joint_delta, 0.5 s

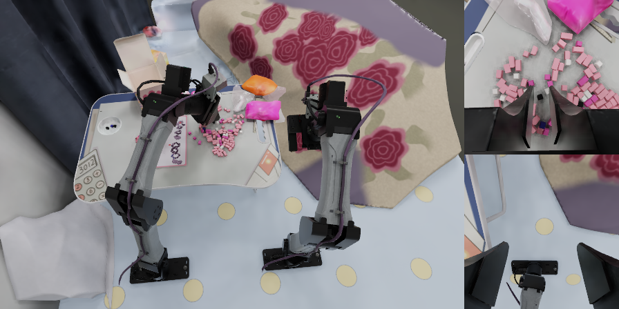R joints -12 86 110 -88 -6 -9, 274 -276 27, 45 1 -89, -2 -100 -2, 87. L joints -21 110 126 -60 29 24, 416 -6 39, 42 -68 -60, -85 -53 1, 20. Camera -116 -25 702, 49 -3 -87, -9 -100 -2

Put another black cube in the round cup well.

L502498487477492516499
